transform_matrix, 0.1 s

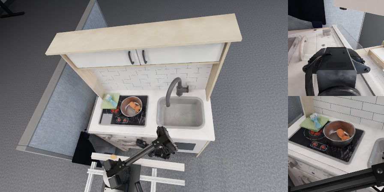R 164 -37 -62, 26 94 23, 2 -24 97, 48. Camera 9 -250 746, 47 24 -85, 14 -97 -19
matrix: -0.966 0.021 0.257 0.164 0.245 -0.241 0.939 -0.037 0.082 0.970 0.228 -0.062; gripper: 0.048

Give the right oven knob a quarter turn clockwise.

matrix: -0.989 0.055 0.135 0.148 0.118 -0.237 0.964 -0.044 0.084 0.970 0.228 -0.062
